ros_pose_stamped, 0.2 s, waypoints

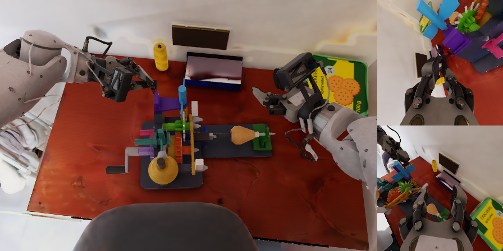R 491 -198 291, 73 58 -36, 62 -78 0, 58. L 533 76 224, 3 -88 -47, -65 34 -68, 0. Camera 167 -24 852, 37 0 -93, 0 -100 0
right_pose: {position: {x: 0.4910, y: -0.1983, z: 0.2913}, orientation: {x: -0.778, y: -0.270, z: -0.536, w: 0.187}}
right_gripper: {position: 0.0585}
left_pose: {position: {x: 0.5326, y: 0.0758, z: 0.2242}, orientation: {x: 0.306, y: -0.802, z: 0.486, w: 0.165}}
left_gripper: {position: 0.0000}

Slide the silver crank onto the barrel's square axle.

right_pose: {position: {x: 0.4910, y: -0.1981, z: 0.2914}, orientation: {x: -0.778, y: -0.270, z: -0.536, w: 0.187}}
right_gripper: {position: 0.0587}
left_pose: {position: {x: 0.5316, y: 0.0657, z: 0.2240}, orientation: {x: 0.306, y: -0.802, z: 0.485, w: 0.167}}
